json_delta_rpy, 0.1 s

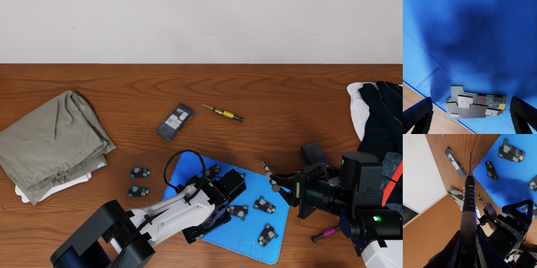R 257 -129 193, 49 69 -54, -71 -5 -71, 15. L 193 32 18, -1 2 -100, 49 -87 -2, 76. Camera 23 35 837, 48 1 -88, 1 -100 0

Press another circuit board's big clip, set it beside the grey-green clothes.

{"right": {"grip": 0.00}, "left": {"grip": 0.80}}
